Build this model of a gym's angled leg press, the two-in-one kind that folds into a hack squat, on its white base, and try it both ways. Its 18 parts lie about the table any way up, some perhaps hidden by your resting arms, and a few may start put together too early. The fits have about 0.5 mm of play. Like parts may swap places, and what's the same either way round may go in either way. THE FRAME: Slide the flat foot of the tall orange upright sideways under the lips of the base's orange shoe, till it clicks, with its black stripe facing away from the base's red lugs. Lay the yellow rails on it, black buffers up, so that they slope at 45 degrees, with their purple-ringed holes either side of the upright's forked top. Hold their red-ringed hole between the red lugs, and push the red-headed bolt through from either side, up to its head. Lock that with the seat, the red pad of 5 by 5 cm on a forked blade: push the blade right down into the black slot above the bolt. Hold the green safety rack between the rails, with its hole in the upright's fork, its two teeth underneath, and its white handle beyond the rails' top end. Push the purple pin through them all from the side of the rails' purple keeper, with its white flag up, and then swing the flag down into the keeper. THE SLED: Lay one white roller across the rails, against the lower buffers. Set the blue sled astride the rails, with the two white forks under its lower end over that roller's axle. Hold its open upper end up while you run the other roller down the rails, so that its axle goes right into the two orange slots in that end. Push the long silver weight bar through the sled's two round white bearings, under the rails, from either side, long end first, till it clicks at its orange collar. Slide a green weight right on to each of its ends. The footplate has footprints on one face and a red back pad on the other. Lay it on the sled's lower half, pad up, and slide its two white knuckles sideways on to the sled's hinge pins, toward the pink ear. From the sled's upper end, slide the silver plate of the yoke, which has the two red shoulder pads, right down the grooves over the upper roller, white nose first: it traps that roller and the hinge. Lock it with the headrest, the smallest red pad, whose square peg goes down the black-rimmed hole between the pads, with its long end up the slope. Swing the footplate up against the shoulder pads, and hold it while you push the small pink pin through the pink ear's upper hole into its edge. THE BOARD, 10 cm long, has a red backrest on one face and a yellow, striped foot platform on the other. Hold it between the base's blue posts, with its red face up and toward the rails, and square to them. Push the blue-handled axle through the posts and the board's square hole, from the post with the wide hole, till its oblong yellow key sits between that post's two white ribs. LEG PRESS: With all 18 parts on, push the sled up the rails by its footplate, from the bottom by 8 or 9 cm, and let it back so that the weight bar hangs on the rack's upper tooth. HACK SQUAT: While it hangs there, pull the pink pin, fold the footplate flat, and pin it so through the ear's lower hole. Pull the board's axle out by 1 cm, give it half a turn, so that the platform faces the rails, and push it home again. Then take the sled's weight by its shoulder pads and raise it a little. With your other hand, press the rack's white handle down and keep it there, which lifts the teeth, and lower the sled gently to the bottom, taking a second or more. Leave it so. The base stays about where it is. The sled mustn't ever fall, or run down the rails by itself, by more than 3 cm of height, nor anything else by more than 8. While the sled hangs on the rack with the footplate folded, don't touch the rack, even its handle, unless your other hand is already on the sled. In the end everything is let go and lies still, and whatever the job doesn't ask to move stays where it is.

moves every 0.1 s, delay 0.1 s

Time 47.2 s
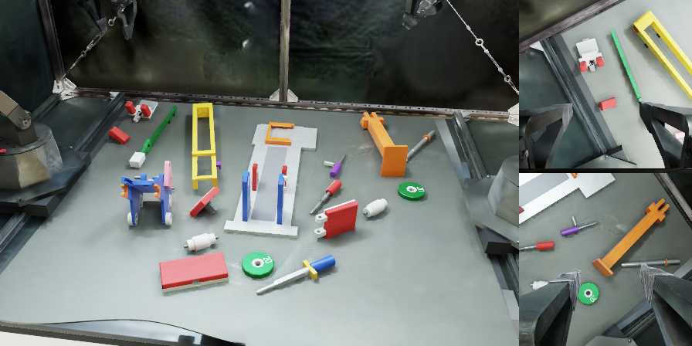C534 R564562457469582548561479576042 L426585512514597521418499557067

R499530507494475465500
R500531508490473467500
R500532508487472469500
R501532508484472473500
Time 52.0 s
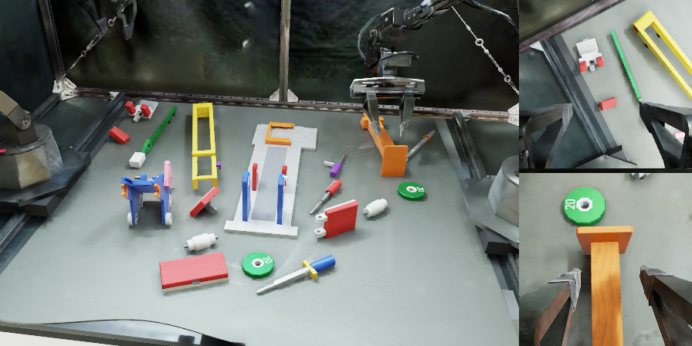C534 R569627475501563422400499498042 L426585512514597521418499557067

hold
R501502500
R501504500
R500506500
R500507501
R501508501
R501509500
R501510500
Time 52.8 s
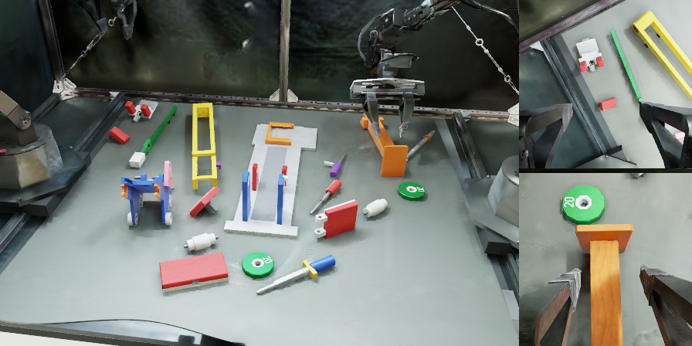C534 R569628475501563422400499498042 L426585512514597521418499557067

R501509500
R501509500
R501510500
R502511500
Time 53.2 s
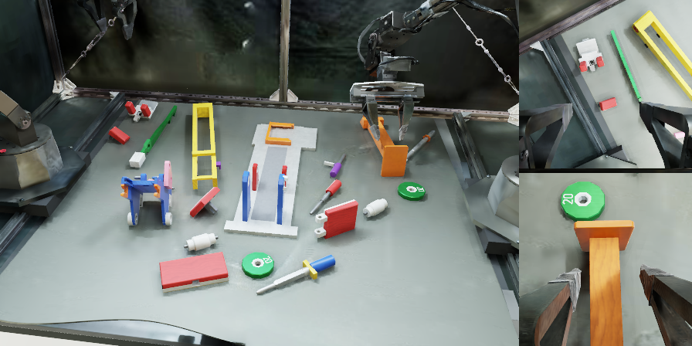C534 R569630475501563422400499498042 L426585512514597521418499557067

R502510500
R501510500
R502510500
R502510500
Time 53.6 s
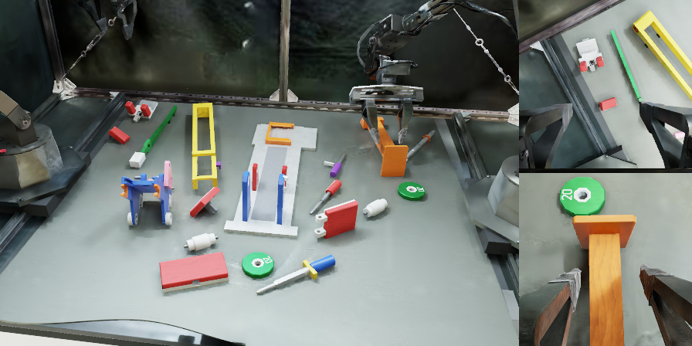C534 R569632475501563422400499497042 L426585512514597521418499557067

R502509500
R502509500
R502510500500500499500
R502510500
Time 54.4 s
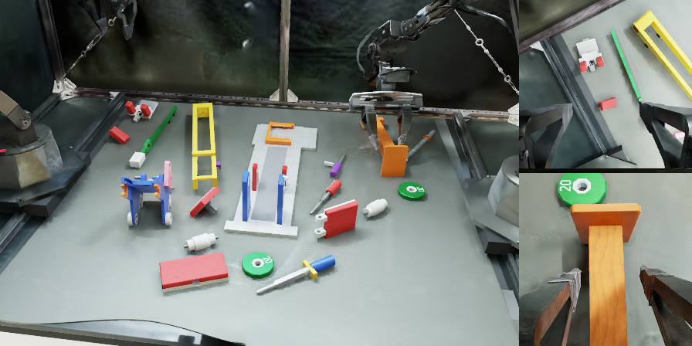C534 R569635475501564423400499497042 L426585512514597521418499557067

R502510500
R502510500
R501510500
R501509500
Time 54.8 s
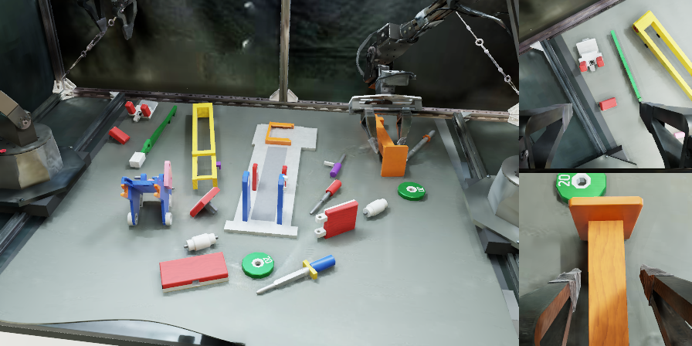C534 R569637475501564423400499497042 L426585512514597521418499557067

R502507500
R502506500
R501505499
R501505500
R502504500
R502504500
R502504499
R502504500
R501504500
R502504500
R501504500
R501504500
R502504500
R502504500
R501504500
R502504500
R502504500
R501504500
R501504500
R502504500
R501504500
R501504500
R501504500
R501504500
R502504500
R501503500
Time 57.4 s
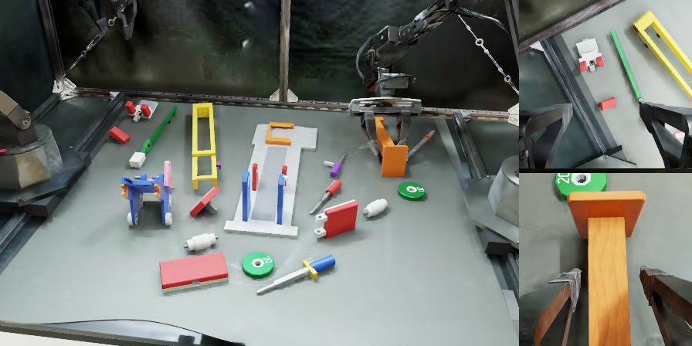C534 R569638474502563423400499497042 L426585512514597521418499557067

R501502500500500499460
R501502500500500499460
R500502500500500500474
R500502500500500500475
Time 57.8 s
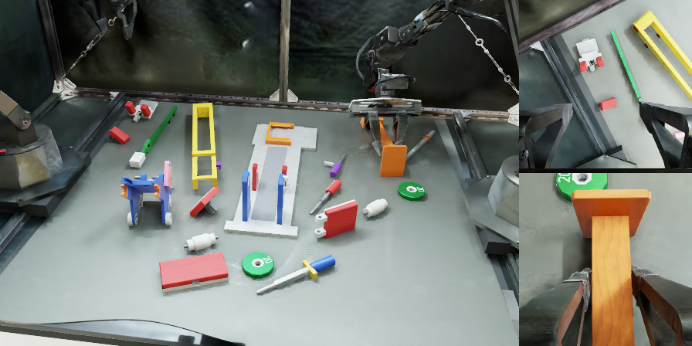C534 R569639474502563423400500497026 L426585512514597521418499557067

R500502500500500500475
R500502500500500500475
R500502500
R500502500
R500502500
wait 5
R500493500
R500484500
R500475500
R499468501
R499465502502500499490
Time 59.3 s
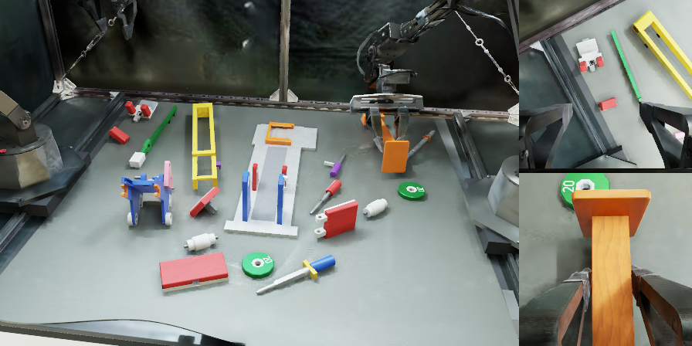C534 R570635474502562422400500497026 L426585512514597521418499557067

R498464503503500499490
R501468507512498490490
R505472510520496480490
R504481516529495475490
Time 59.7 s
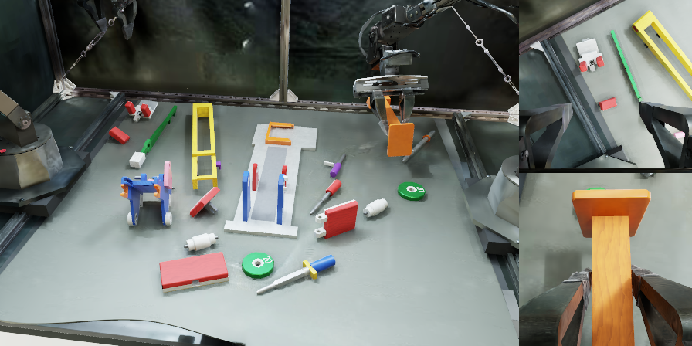C534 R572625475508567426400510497026 L426585512514597521418499557067

R502488520534494474490
R498492528539495478490
R494492533542495481490
R486491537545495487490
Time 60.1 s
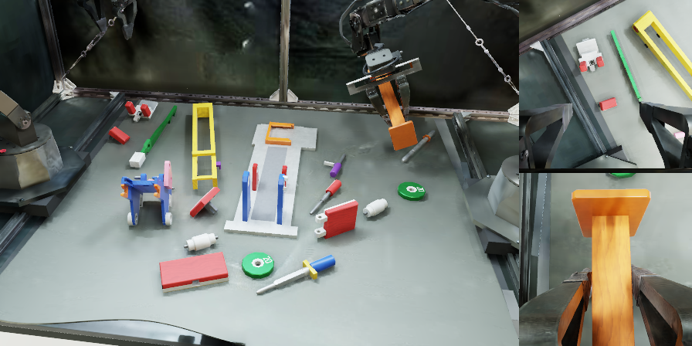C534 R574623481537583457409542504026 L426585512514597521418499557067

R480490539546494491490
R470490538546492497490
R463490536546491501490
R449491531544487508490
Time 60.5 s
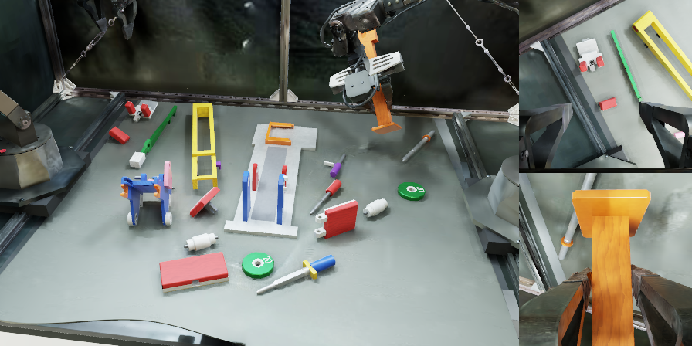C534 R567622495548587508414545525026 L426585512514597521418499557067

R438491526542484514490
R428495515535481518490
R423500506530479519490
R436511499519483514490
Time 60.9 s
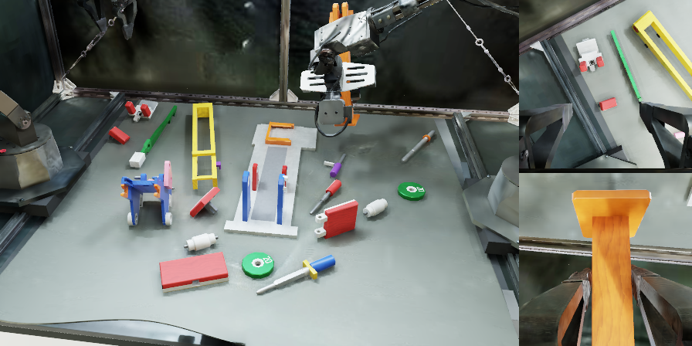C534 R547622503530578555405517527026 L426585512514597521418499557067

R449517495512487510490
R469517498506493505490
R481513500503496503490
R485508500502497502490
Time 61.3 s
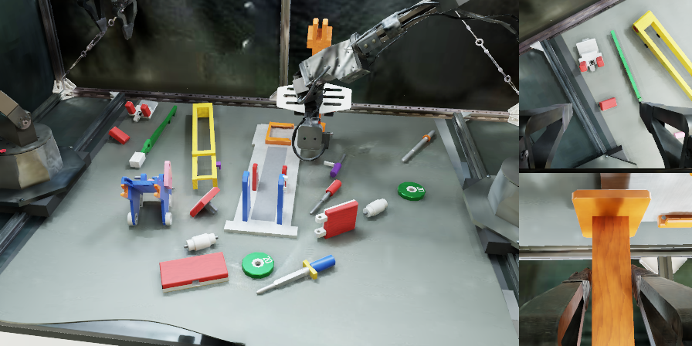C534 R532628502515572568401504516026 L426585512514597521418499557067

R486506501502498502490
R487501501502498502490
R488496500502498502490
R489494499501498502490
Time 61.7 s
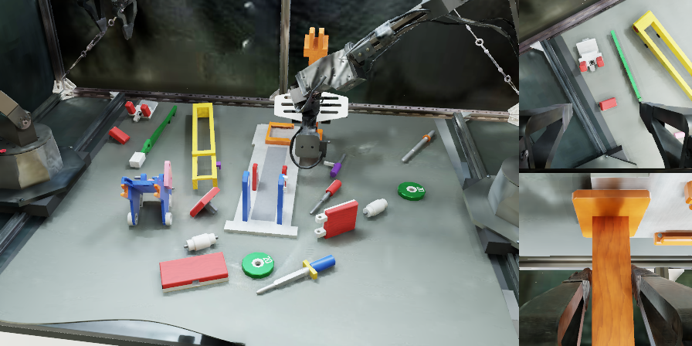C534 R531632503514572568401505516026 L426585512514597521418499557067

R490494499501499502490
R490494500501499503490
R491494500501498502490
R490494499501498502490
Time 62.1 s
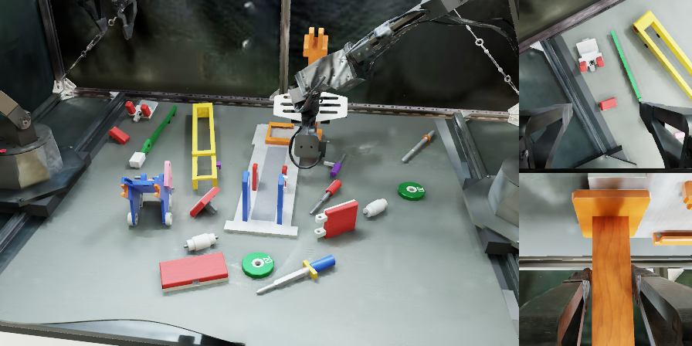C534 R531632503514572568401505516026 L426585512514597521418499557067

R491494499501498502490
R491494500
R491494499501498502490
R491494500
R491494500
R491494500
R491494500
R491494499501498502490
R493495499
R494495500
R495495500
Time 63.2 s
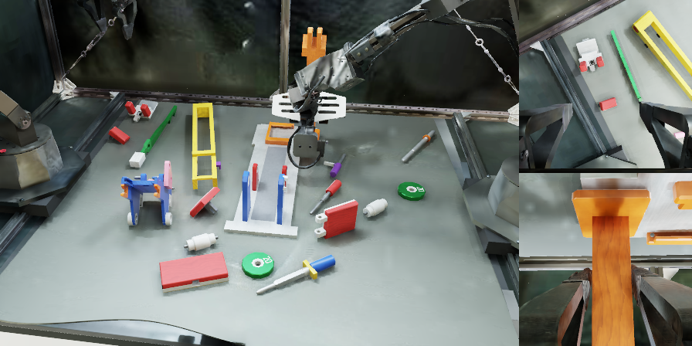C534 R530632503513572568401504515026 L426585512514597521418499557067

R496495501
R496496500
R496496500
R496496500
R496496500
R496496500
R497496501
R499497501
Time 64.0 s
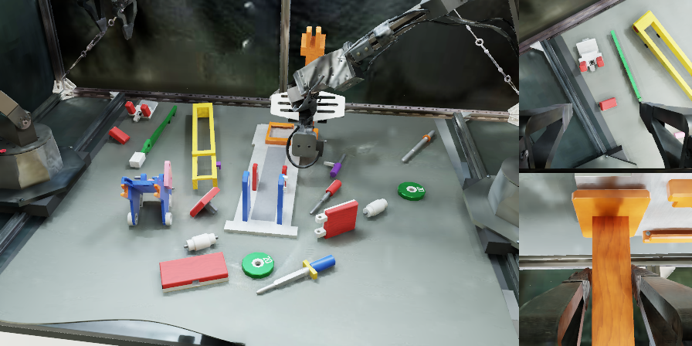C534 R529631503512572569401503514026 L426585512514597521418499557067

R499498500
R499498500
R498499501
R497500503501501500490
R497502503
R499502502
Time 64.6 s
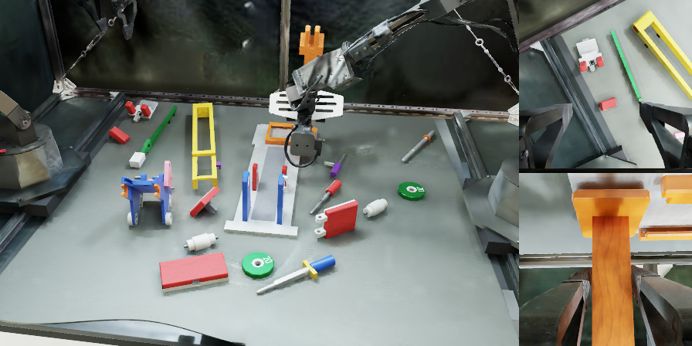C534 R528631503512571569401503514026 L426585512514597521418499557067

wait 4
R500501501
R501501501
hold
hold
hold
R499500501
R497500501
R495500501
R494500500
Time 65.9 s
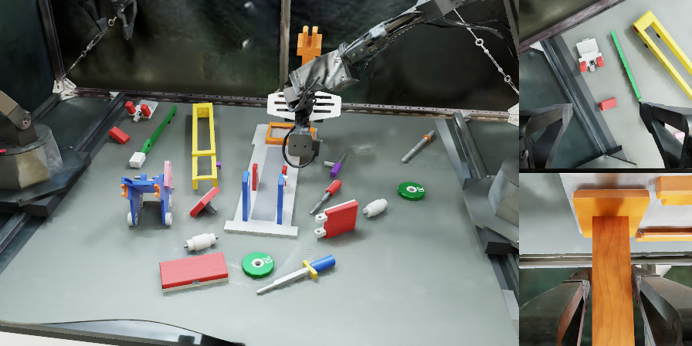C534 R527632504512571569401503515026 L426585512514597521418499557067

R494501500
R494501500
R496500499
R497499498
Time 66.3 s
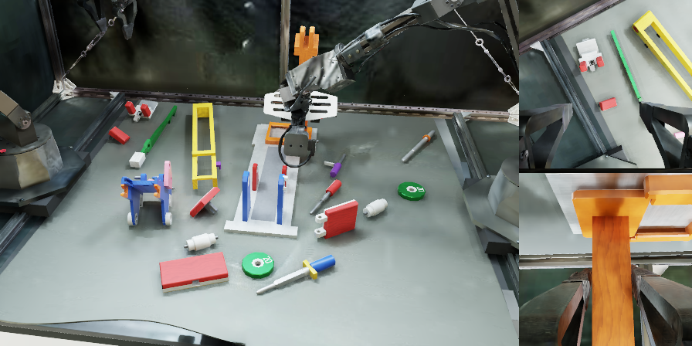C534 R526632504513571569401503516026 L426585512514597521418499557067

R498499499
R498500499
R498500499
R498500499
R498499499
R498499499
R498499499
R498499499
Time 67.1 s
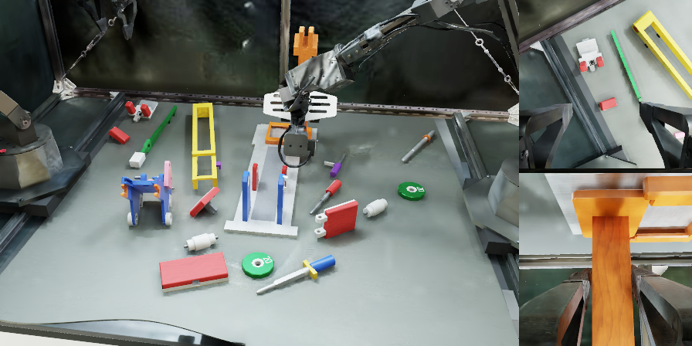C534 R526632504513571569401503515026 L426585512514597521418499557067

R498499499
R498499499
R498500499
R498500499
R498500499
R498499499
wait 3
R499499499
hold
R499501500
R500503500
R500504500
R501507500
R501507499
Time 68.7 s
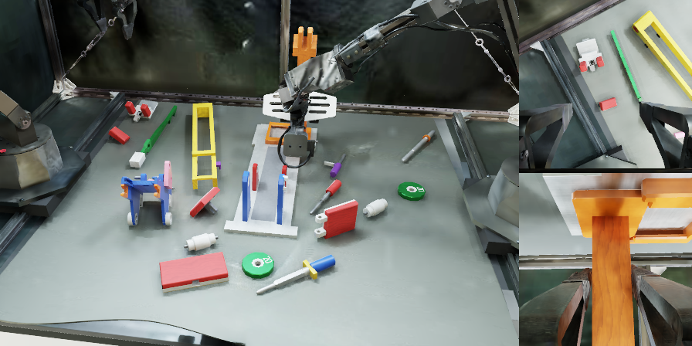C534 R525632504513571569401503515026 L426585512514597521418499557067

R503509500
R504509499
R505508499
R505508499
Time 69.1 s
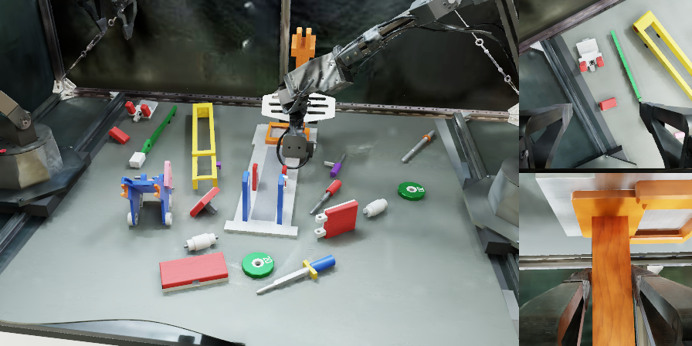C534 R524632504512570570401502514026 L426585512514597521418499557067

R505508499
R505508499
R505508499
R505508499
R500500500500500500490
R500500500
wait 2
R500501500500500500514
R500501500500500500510
R500501500500500500508
R502500501
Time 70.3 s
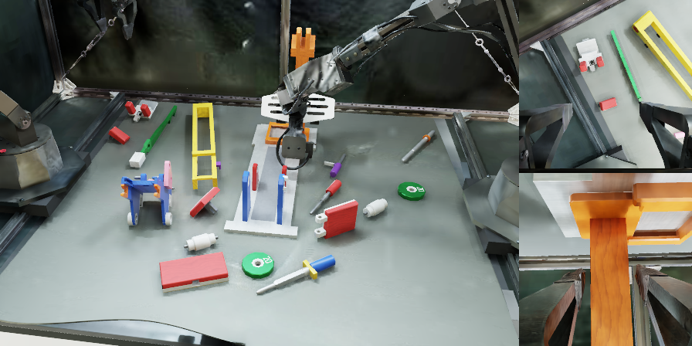C534 R524633504511570570401502514035 L426585512514597521418499557067

R502500502
R502500501
R502500501
R502500501
R502500501
R502500501
R502500501
R502500501
R502500501
R502500501
R502500501
R502500501
R502500501
R502500501
R502500501
R502500501
R502500501
R502500501
hold
R500492492
R498483482
R497473477500500500475
R495470474500499500475
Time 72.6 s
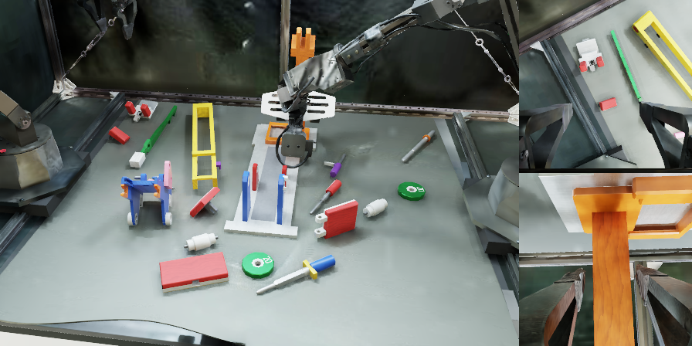C534 R524630502512570570401502515031 L426585512514597521418499557067

R488462475500496503485
R476445473501492507485
R460427463502487514485
R449413455503484520490
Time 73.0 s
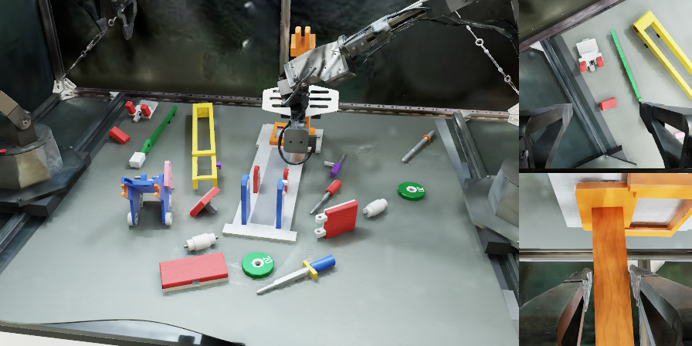C534 R524625495513573567401505515026 L426585512514597521418499557067

R444407448503482524490
R446405445503481526490
R453404445502482526490
R459403446501483527490
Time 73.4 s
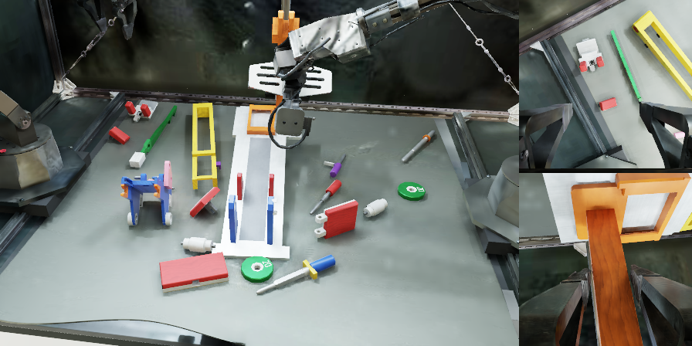C534 R511607479490575566401489497028 L426585512514597521418499557067

R465400446501483529483
R469398444500483530482
R474391445498484533481
R478386447497484535490
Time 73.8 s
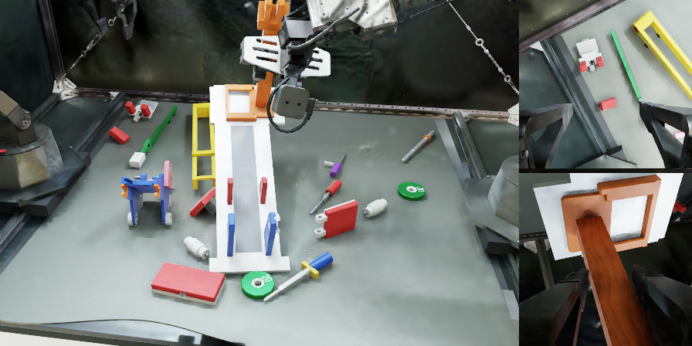C534 R502591462466572560406473479030 L426585512514597521418499557067

R484367458496487542490
R493340470495490551490
R504319503495497558490
R518321537498504557489
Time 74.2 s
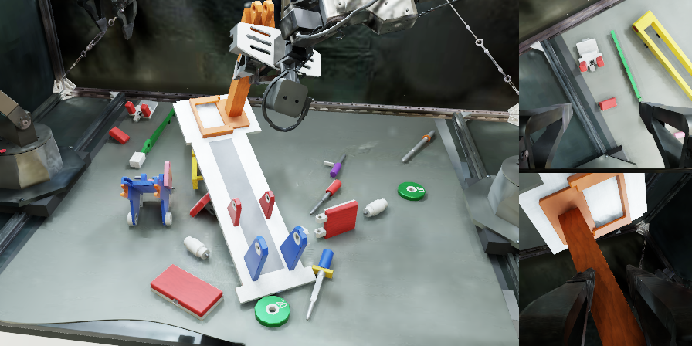C534 R494570445438562548422446468016 L426585512514597521418499557067

R517403566500512536500
R509450568500512525500
R500500500500500500500
R500500500500500500500
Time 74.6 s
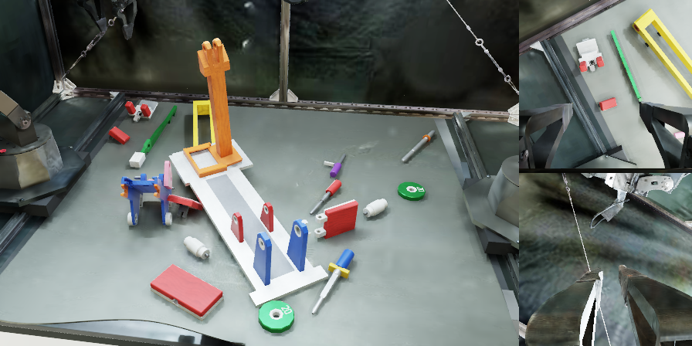C534 R499534464423530557450417476010 L426585512514597521418499557067

R496500492
R498497506499501503500
R499500505
R499500502
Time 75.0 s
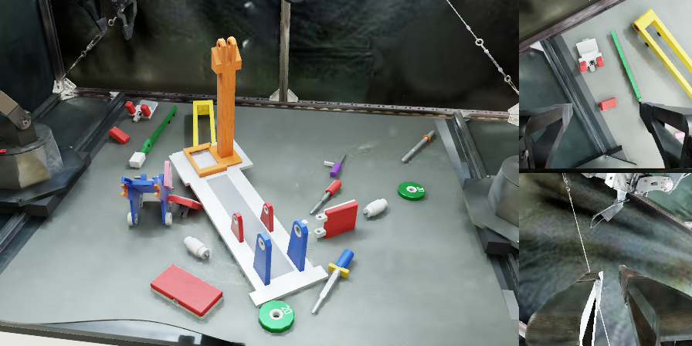C534 R499534463423530556450417475010 L426585512514597521418499557067

R498500501
R498501501
R503506489491501504540
R508511476482503507540
R508521461469505511540
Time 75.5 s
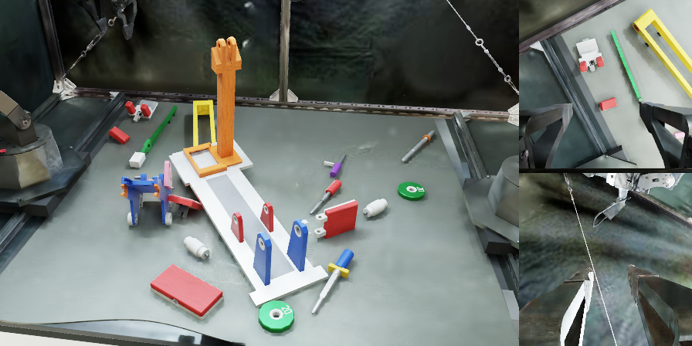C534 R500534462423531556452414482034 L426585512514597521418499557067

R505529452460506514523
R504537448453509515511
R505540448450512515500
R506542447449515513500
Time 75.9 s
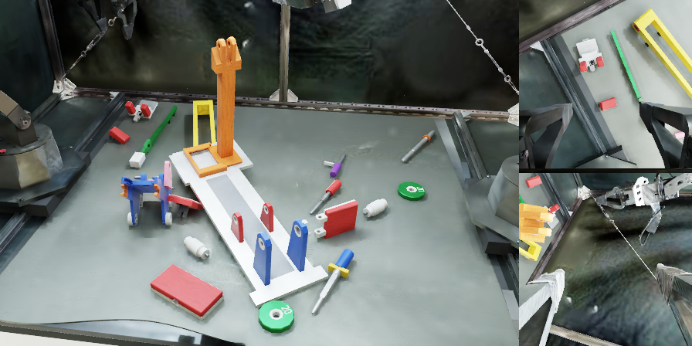C534 R503543446421541546472410533066 L426585512514597521418499557067

R507543448449517511500
R510541448449519509500
R512541448450520508500
R513536453455520506500
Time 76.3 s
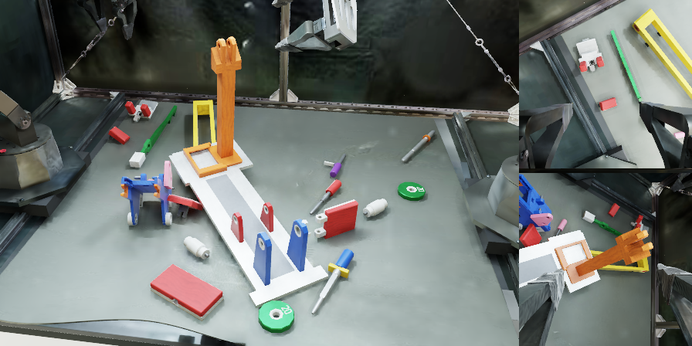C534 R507557429423554533500448585066 L426585512514597521418499557067

R512533458461518503500
R510526467470514501500
R508521475477512500500
R505514485488506500500
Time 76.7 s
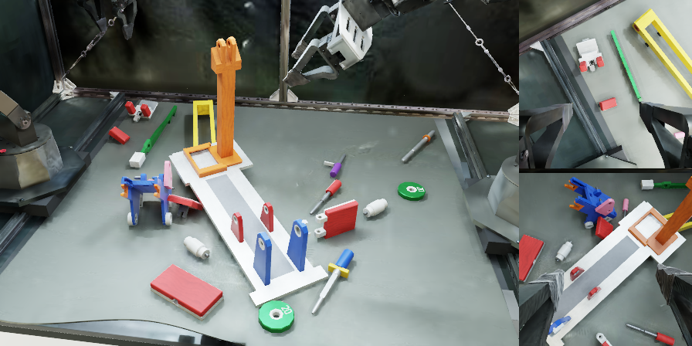C534 R511567416426563524524492597066 L426585512514597521418499557067

R502508492496502499500
R500505495
R499504496
R498503497
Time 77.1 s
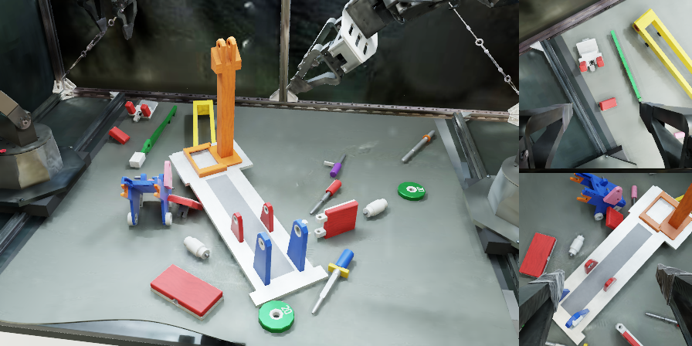C534 R513568414427564522529499596066 L426585512514597521418499557067

R498503497
R498503497
R498503497
R498503497
R498503497
R498503497
R498502498
R498501499
